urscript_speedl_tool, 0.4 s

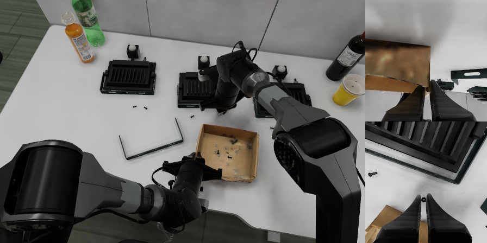R 115 661 375, 0 100 3, 94 -1 33, 6. L 36 655 225, 18 68 71, -98 8 17, 6. Camera 705, 0 89 45, 100 0 0

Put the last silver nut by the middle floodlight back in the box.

speedl(in_tool([0.000, 0.000, 0.001, 0.00, 0.00, 0.01]), a=5) # right
rq_move(252) # right
speedl(in_tool([0.000, 0.000, 0.000, 0.00, 0.00, 0.00]), a=5) # left
rq_move(247) # left
